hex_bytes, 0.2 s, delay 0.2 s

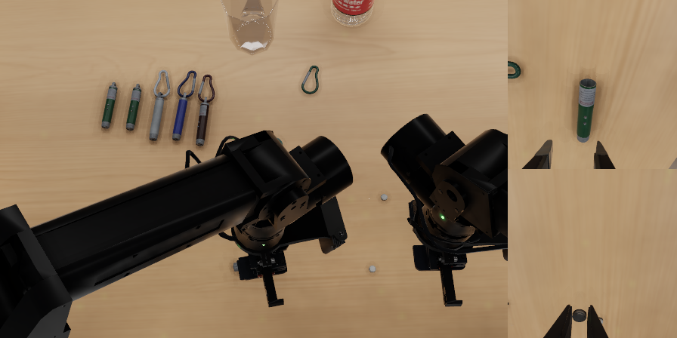R 175 801 191, 0 100 0, 2 0 -100, 8. L -38 811 190, -8 100 -3, 19 -2 -98, 25. Camera 864, -5 94 35, 100 5 0

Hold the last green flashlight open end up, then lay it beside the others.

800800800800800800FFF7F97FE80A7ED7ED7F7B37
